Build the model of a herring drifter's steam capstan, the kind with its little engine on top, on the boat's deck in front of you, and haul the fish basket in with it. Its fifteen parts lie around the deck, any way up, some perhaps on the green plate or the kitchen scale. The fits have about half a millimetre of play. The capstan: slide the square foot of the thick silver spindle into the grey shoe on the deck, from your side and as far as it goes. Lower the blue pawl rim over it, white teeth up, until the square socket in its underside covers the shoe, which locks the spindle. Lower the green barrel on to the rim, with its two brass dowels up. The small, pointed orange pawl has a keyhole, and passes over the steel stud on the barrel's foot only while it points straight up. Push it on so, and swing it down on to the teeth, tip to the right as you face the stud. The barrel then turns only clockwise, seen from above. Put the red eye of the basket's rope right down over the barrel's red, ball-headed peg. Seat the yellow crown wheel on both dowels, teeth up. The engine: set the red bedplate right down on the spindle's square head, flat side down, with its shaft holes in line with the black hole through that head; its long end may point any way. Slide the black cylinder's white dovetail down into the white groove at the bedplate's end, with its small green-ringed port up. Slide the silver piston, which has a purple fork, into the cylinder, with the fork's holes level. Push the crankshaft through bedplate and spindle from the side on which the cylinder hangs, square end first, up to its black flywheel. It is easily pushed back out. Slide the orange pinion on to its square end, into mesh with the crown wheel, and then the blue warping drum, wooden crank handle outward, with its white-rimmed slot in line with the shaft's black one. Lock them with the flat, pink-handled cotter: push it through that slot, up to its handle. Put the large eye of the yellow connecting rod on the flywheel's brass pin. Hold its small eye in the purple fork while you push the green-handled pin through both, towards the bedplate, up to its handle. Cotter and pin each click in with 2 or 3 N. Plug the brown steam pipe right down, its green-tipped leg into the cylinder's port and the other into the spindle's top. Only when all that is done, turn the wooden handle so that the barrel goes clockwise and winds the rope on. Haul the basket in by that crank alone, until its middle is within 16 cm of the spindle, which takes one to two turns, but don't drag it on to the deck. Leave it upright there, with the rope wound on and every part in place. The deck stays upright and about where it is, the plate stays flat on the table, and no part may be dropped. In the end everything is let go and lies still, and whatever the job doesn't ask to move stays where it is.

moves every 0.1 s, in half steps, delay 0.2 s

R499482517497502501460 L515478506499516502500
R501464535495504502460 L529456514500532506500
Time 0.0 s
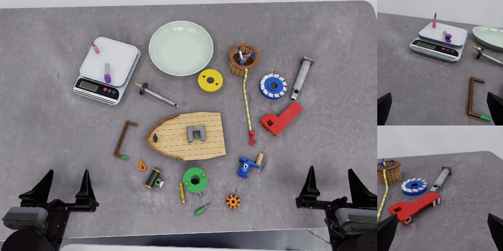C572 R585651276508519598599505491088 L431659277506524597599483498088

R503470572495510502464 L562460528503554510500
R503492603492514503484 L583480536506566511500
R503512618490518504494 L586498538505574513500
R505510625491520507500 L583492536510576513500
R505518625489522506500 L580494533510578513500
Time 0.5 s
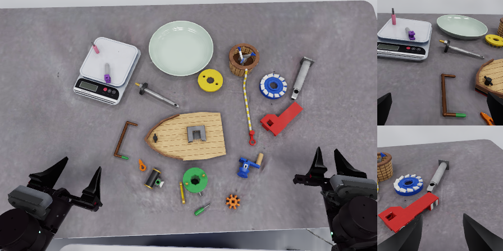C572 R585651288512531594599503486040 L440657281531529591595485472088

R506530623484522507500 L577500529510578513500
R505540619480522507500 L574510526508578512500
R505548614476522505500 L575514522506578511500
R507554604476522505500 L575522518504574512500
R508558596477520504500 L575526513502572512500
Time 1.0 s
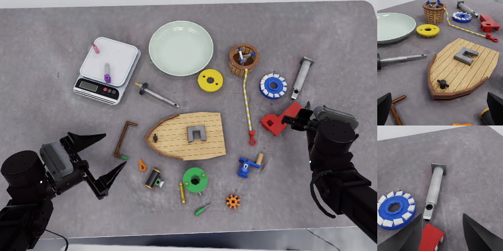C572 R586658321525545586595504470039 L460658290578533554559494419088

R510556582481516503500 L570534509499564508500
R513556568484514502500 L566536503497558507500
R514554549487510501500 L554542496496546505500
R515554537489508500500 L543544490497536503500
R512538518494506500500 L522530488496520500500
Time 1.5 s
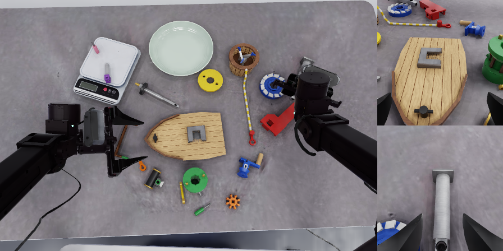C572 R587668343533556576591502459039 L476665295591540511513498401088

R507524503496504500500 L511510489496510498500
R504514500 L503500493
R503514499 L503502493
R503514499 L503502493
R503514499 L503502493
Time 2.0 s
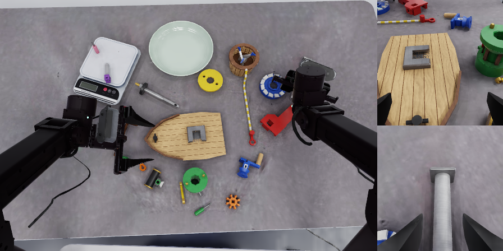C572 R589672347534558574590501457039 L480669294591542500501499400088

R503512499 L502502494
R503508499
R503504499
hold
hold
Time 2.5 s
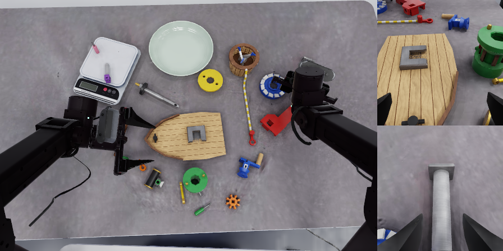C572 R589673346535559573590501456039 L480670293591541499500496400088

R503514510
R506526518
R510532523
R509530530
R506522528
R504518521
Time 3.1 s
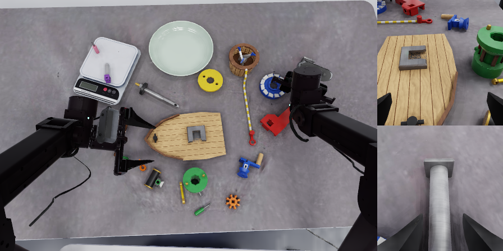C572 R590678348536560572589500455039 L480670293591541499500496400088

R499508513
R497502507
R496498505
R495500502
R495500502
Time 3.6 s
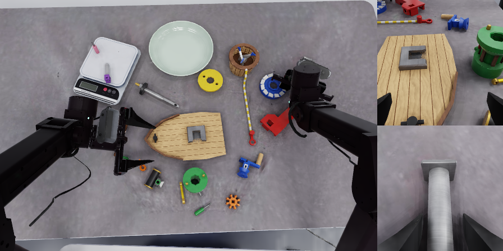C572 R592682352536559572589500455039 L480670293591541499500496400088

R495500502
hold
hold
hold
hold
R500500500501500498462
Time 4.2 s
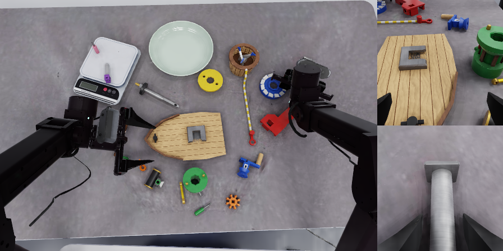C572 R592682353535559573590501456039 L480670293591541499500496400088

R500500500501500498462
R500500500500500500477
R501500498500500500479
R500500500500500500479
R500500500500500500479
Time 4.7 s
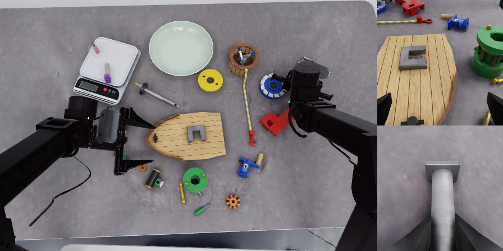C572 R592682353535559573590500456022 L480670293591541499500496400088

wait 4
R499478497497496497490
R497456497497492492490
R475442481489478480490
R451436471486466471490
R432450459482454460490
R428464453479448452490
R437472454477446450490
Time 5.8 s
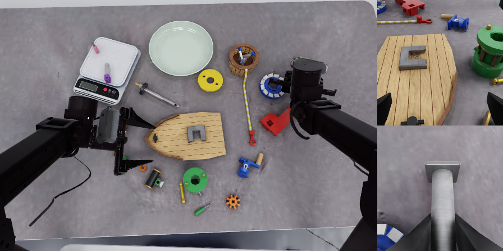C572 R587674349532561572594488468022 L480670293591541499500496400088

R441470459480446449490
R446472463484446448490
R446474463484444448490
R447474465484444448490
R449474466486444449490
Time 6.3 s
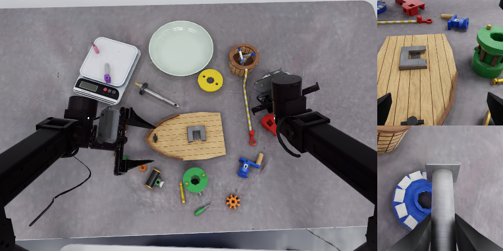C572 R569669339523565572586452516022 L480670293591541499500496400088

R451476467488442450490
R453478468488442450490
R450478469488442450490
R448478468490442451490
R451480467492440451490
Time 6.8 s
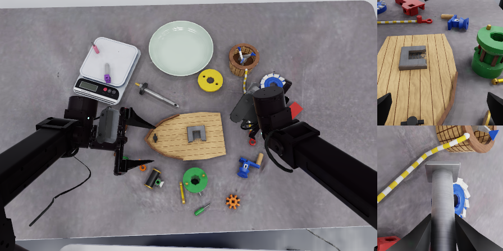C572 R554667330515568572544431557022 L480670293591541499500496400088

R453480468492440451490
R451480467492440451490
R449480466495440450490
R446478467496440451490
R448476468497440454490
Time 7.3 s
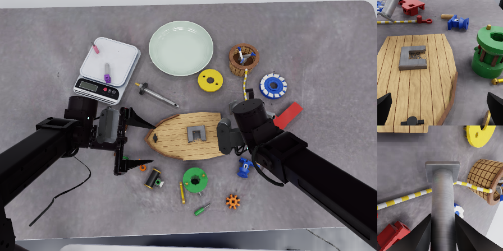C572 R539666320507571570484432572022 L480670293591541498500496400088

R446478467497440454490
R445478466497438454490
R442478463500438452490
R441480460500438452490
R439482458501440455490
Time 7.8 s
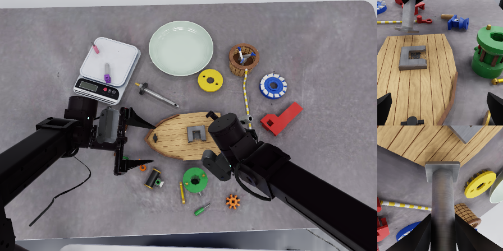C572 R524666308499574567425455549022 L480670293591541498500496400088

R438484457501442455490
R439492460501448460490
R442496461502454464490
R462514478503464471490
R476528490503472477490
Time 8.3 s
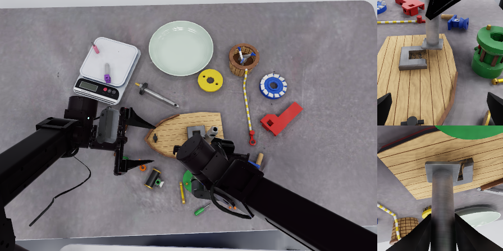C572 R510665297494576565402483510022 L480670293591541498500496400088

R492516503503486486490
R498500506502494494490
R500494504
R500494504
R501494503
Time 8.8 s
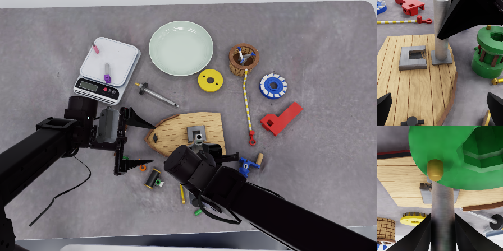C572 R504670293492577563401498490022 L480670293591541498500496400088

R501494503
R501494503
R499494502
R500496500
hold
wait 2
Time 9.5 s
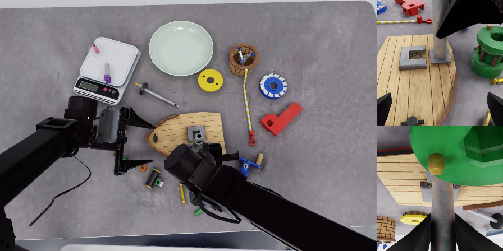C572 R504670293493577564400498490022 L480670293591541498500496400088

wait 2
R503498499502500501490
R503494497
R502498501
R498504504
R500510506
R500510506
R500508511
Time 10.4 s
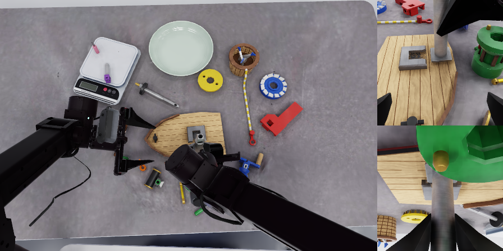C572 R505669293492576564401498490022 L480670293591541498500496400088

R498504514
R498502516
R495500517
R495500511
R496502505
